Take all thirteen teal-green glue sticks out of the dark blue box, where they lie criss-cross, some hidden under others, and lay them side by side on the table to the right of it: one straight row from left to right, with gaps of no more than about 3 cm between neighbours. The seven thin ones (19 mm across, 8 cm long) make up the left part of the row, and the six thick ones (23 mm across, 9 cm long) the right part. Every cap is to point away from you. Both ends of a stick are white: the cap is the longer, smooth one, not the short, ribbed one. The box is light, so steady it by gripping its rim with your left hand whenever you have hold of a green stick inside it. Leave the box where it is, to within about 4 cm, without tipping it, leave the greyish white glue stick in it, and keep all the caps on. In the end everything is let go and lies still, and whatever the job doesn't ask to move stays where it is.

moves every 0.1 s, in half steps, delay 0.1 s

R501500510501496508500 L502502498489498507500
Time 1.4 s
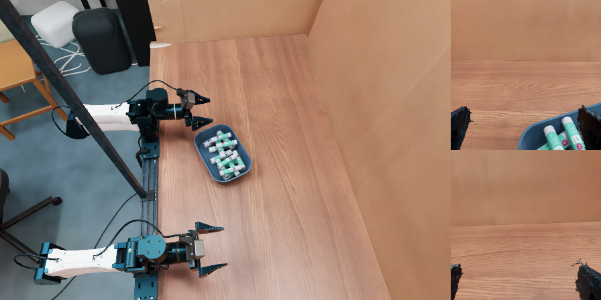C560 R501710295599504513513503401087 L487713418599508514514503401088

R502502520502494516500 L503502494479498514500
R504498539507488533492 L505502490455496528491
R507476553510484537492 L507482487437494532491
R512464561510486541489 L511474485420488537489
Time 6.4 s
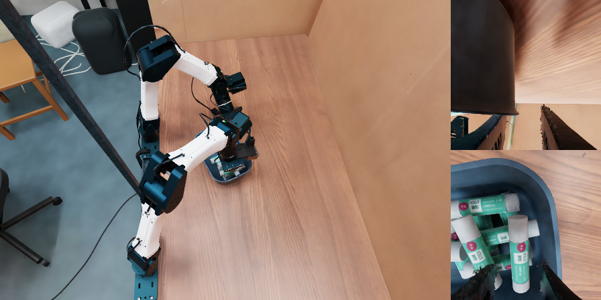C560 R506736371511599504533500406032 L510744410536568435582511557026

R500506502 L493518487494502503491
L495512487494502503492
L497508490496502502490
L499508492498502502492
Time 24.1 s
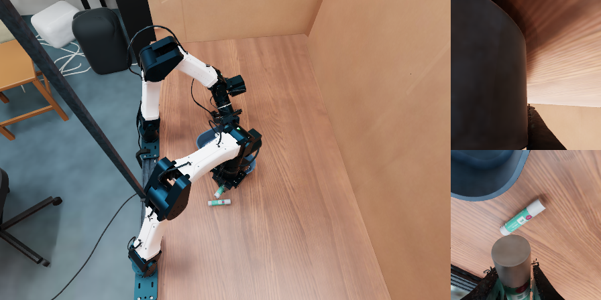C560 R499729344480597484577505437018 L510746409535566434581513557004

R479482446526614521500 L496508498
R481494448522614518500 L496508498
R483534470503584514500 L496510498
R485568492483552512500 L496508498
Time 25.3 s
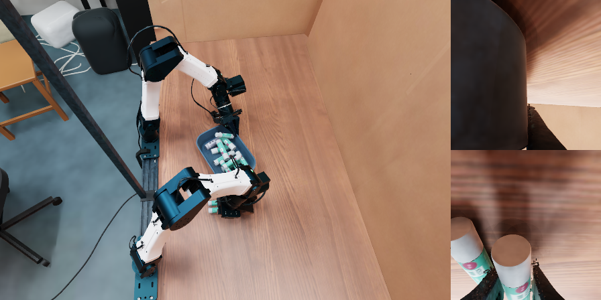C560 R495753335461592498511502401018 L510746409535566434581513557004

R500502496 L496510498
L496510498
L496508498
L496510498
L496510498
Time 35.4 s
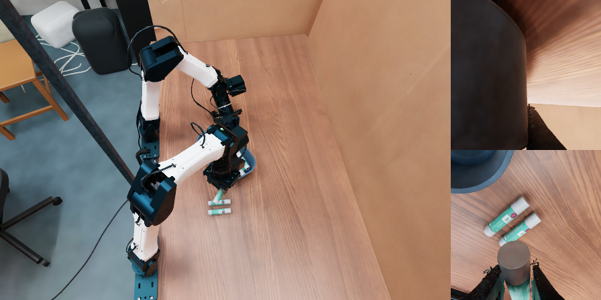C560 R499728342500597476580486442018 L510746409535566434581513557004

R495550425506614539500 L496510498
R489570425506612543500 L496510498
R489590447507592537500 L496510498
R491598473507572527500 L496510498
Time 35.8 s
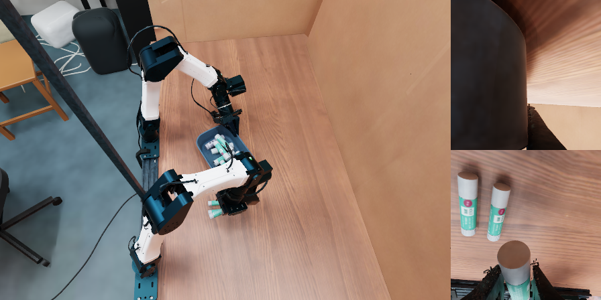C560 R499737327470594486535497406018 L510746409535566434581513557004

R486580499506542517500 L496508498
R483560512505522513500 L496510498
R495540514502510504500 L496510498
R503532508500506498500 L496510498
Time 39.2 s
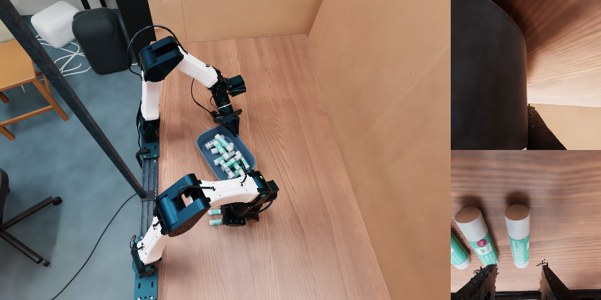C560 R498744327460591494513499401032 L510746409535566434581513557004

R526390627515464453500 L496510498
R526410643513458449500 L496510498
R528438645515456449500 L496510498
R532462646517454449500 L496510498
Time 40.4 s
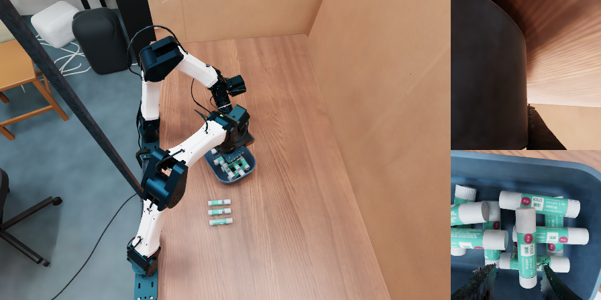C560 R504736380510599511561503421033 L510746409535566434581513557004

R511504495496498496500 L496510498
R511502495 L496510498
R511502495 L496510498
R511502495 L496510498
R511500495 L496510498
R509502495 L496510498
R511502495 L496510498
R511500495 L496510498
R511500495 L496510498
R511502495 L496510498
R511502495 L496508498
R515500495501496488500 L496510498
R521500494504494480500 L496510498
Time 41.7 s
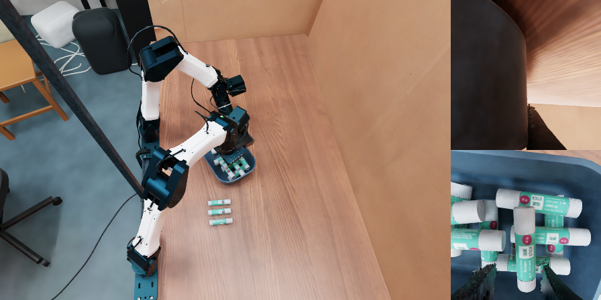C560 R505738380510599511562502422033 L510746409535566434581513557004

R517520490500494484500 L496510498
R515528487497496490500 L496510498
R517514494499496492500 L496508498
R515510493499498494500 L496510498
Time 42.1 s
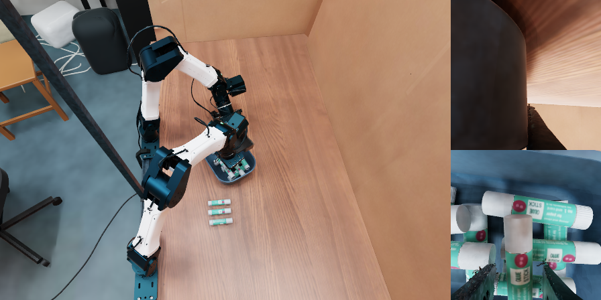C560 R505745379513599511564500423033 L510746409535566434581513557004

R515504493497498494495 L496510498
R511502493497500494495 L496510498
R511502493497500494490 L496510498
R513502493496500496490 L496510498
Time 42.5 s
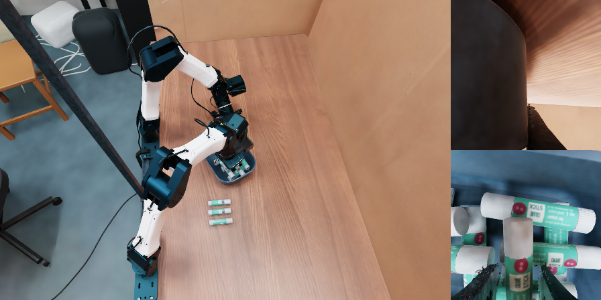C560 R506745379514598511564500423027 L510746409535566434581513557004

R513500493496500496490 L496510498
R513500493496500496490 L496510498
R513498495498500496491 L496510498
R513500495498500496495 L496508498
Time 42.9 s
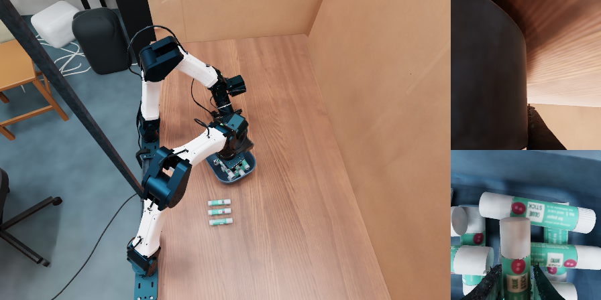C560 R506746379514598511564500423018 L510746409535566434581513557004

R511500495496500496495 L496510498
R516462502503500492495 L496510498
R521426508507500489505 L496510498
R521402508507500489500 L496508498
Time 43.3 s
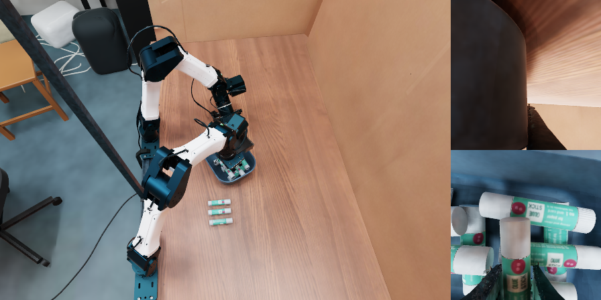C560 R505745379513599510564499423018 L510746409535566434581513557004

R525384514511500485500 L496510498
R517392471509510487500 L496510498
R507402424505522490500 L496510498
R500420377505534490500 L496510498
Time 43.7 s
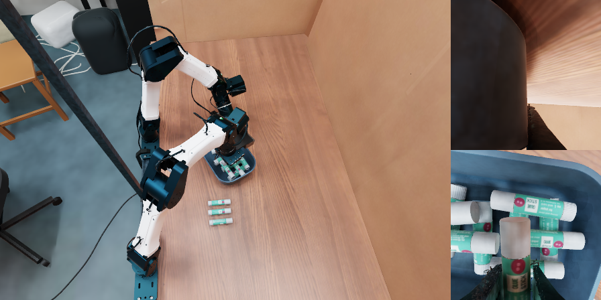C560 R505736377513599510563499423018 L510746409535566434581513557004

R505444346505544490500 L496510498
R502464333505548490500 L496510498
R498474333503548490500 L496510498
R496490337503546492500 L496510498
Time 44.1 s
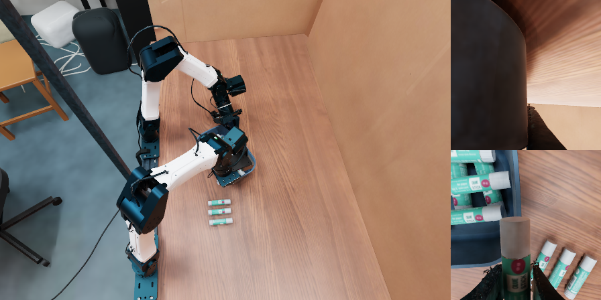C560 R502731352514599506546499411018 L510746409535566434581513557004

R495504341503546492500 L496510498
R495528347501542492500 L496510498
R492546353501538494500 L496510498
R492568395498528496500 L496510498
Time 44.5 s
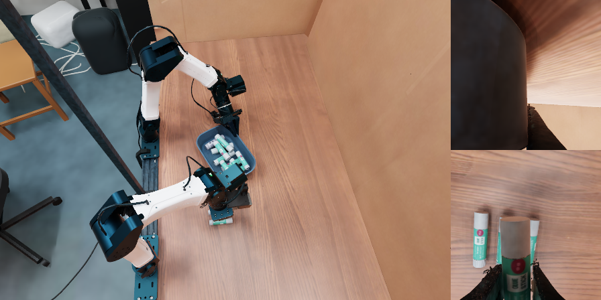C560 R499736326516599503522500402018 L510746409535566434581513557004

R492584435496518500500 L496510498
R494570475496506500500 L496510498
R495554491 L496510498
R498538500498500500500 L496510498
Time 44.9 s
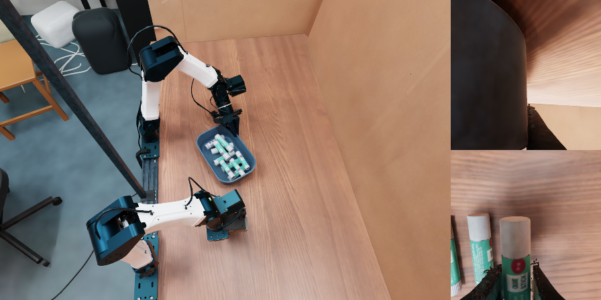C560 R497749316515599501512499401018 L510746409535566434581513557004

R499528506500500500500 L496510498
R500516504 L496510498
R500506504 L496510498
L496510498
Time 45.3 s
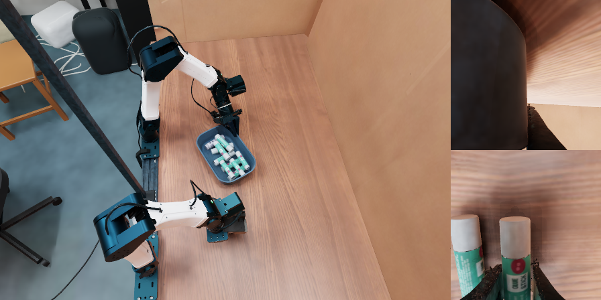C560 R497754316514599501512499401018 L510746409535566434581513557004

L496510498
L496510498
L496510498
L496510498
L496510498
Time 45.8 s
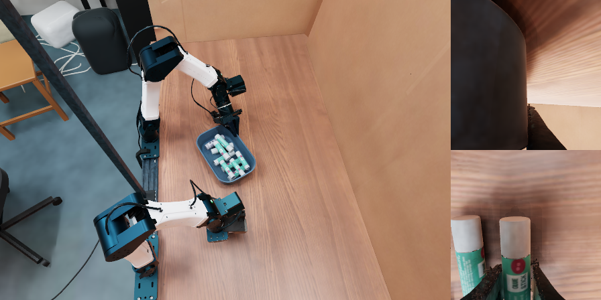C560 R497754317515599501512499401018 L510746409535566434581513557004

L496510498
L496510498
L496510498
L496510498
L496510498
R500504498 L496510498
R500510498 L496510498
R500510498500500500514 L496510498
R500506498500500502508 L496510498
R498504498 L496510498
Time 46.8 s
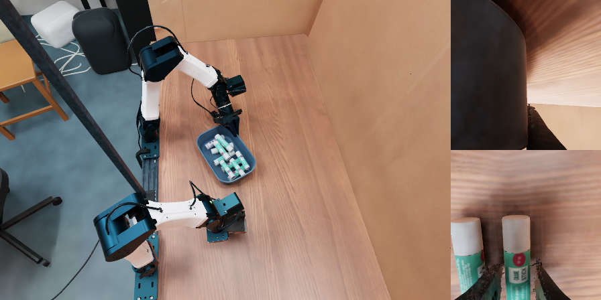C560 R497755317516599502512500401026 L510746409535566434581513557004

R498504498 L496510498
R498504498 L496510498
R498504498 L496510498
R498504498 L496510498
R512470503502498496500 L496510498
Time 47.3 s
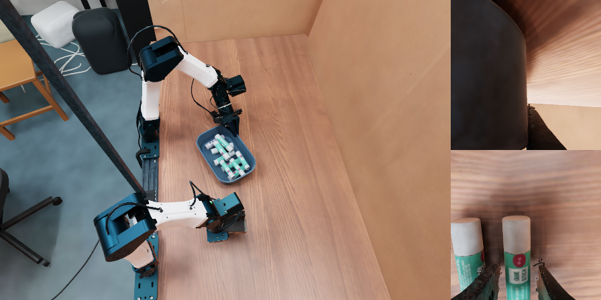C560 R497755317516599502512500401027 L510746409535566434581513557004

R523434508507498491500 L496510498
R525402514507500489500 L496508498
R532380523510502483500 L496510498
R528394567509528493504 L496510498
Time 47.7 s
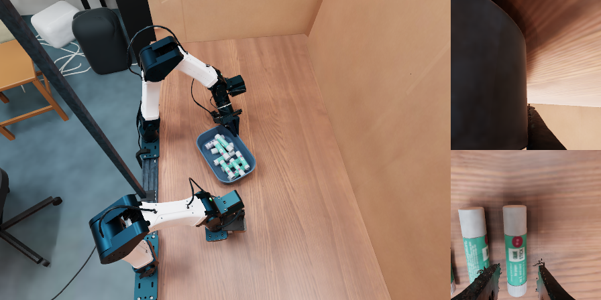C560 R496748316514599500512499401027 L510746409535566434581513557004

R520414608510556503500 L496510498
R520432649511582507500 L496510498
R519444659513602509500 L496510498
R522454665515614508500 L496510498
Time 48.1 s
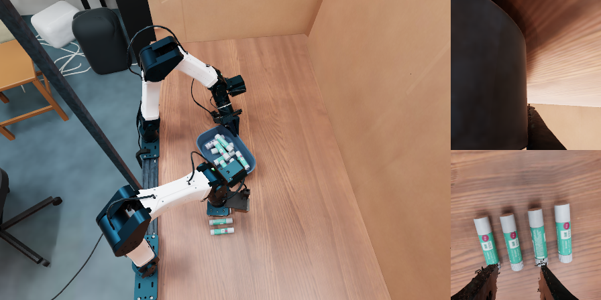C560 R497735334509600500491500400030 L510746409535566434581513557004

R522464671518620506500 L496510498
R516484666518620506500 L496510498
R509498662518618506500 L496510498
R505530613512594505500 L496510498
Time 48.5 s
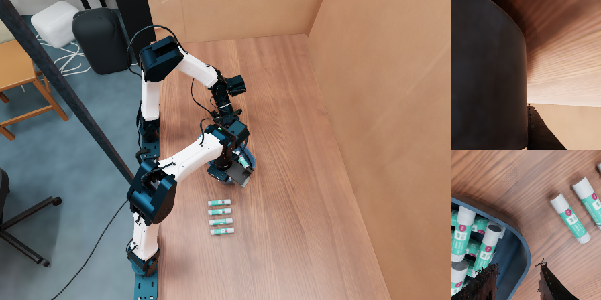C560 R500732363505600501442504418030 L510746409535566434581513557004

R503554571508570503500 L496510498
R503554530504544502500 L496510498
R505542515502524500500 L496510498
R498526502500512500500 L496510498
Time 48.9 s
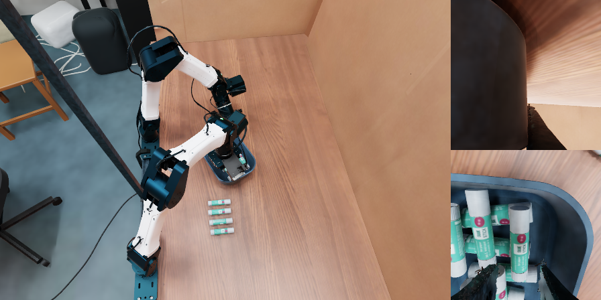C560 R501740375504600503419505442030 L510746409535566434581513557004

R496518498498506502500 L496510498
R496512498 L496510498
R496508500 L496510498
R496508500 L496510498
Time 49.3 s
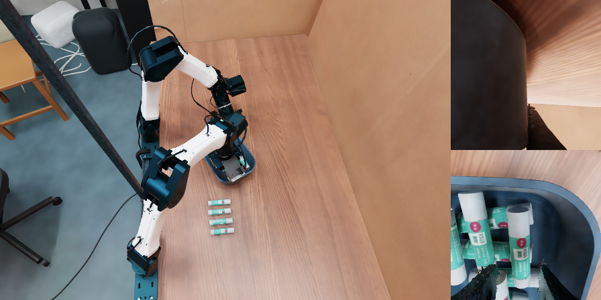C560 R501741375505600503417505445030 L510746409535566434581513557004

R496508500 L496510498
R498508500 L496508498
R498508500 L496510498
R498508500 L496510498
R498506502 L496508498
R498504500 L496510498
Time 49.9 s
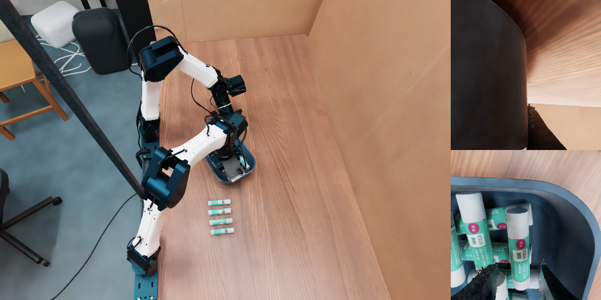C560 R501742375504600502416505445030 L510746409535566434581513557004

R498504502 L496510498
R498504502 L496510498
R498504502 L496510498
R498504502 L496510498
R498504502 L496510498
L496510498
L496510498
L496510498
L496510498
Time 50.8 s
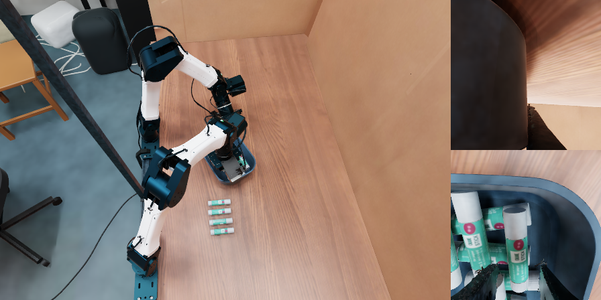C560 R500743375504600502416504445030 L510746409535566434581513557004

L496510498
R504512500500496500500 L496510498
R508526501500494500500 L496510498
R506534499500494500500 L496510498
R503540492498494502500 L496510498
R499536490 L496510498
R501530490 L496510498
